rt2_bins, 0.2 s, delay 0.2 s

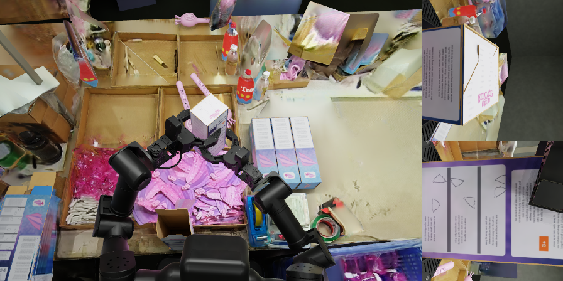R 558 40 237, 67 74 -9, 74 -67 0, 98. L 562 24 364, 73 -64 -26, -66 -75 -1, 108. Camera 35 4 1282, 43 2 -90, 5 -100 1

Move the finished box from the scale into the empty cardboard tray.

0 128 128 128 128 128 128 60 128 128 128 128 128 128 10
